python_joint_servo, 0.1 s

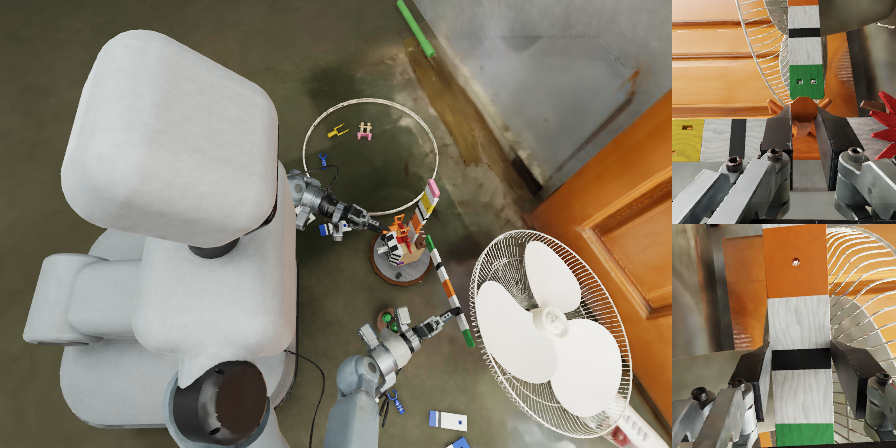R joints 157 -44 105 99 -20 -35 45, 462 -36 309, 86 50 -7, 6 2 100, 40. L joints 112 -68 -31 -104 84 -16 -38, 307 185 319, 90 -44 1, 1 0 -100, 14. Camera 159 -190 1290, 1 38 -93, 100 -3 0
right.servo_j([2.743, -0.769, 1.830, 1.734, -0.341, -0.613, 0.791])
right.gripper.move(0.040)
left.servo_j([1.951, -1.180, -0.548, -1.823, 1.464, -0.278, -0.661])
left.gripper.move(0.014)

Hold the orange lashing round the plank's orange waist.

right.gripper.move(0.000)
left.servo_j([1.945, -1.183, -0.545, -1.817, 1.466, -0.278, -0.660])
left.gripper.move(0.000)
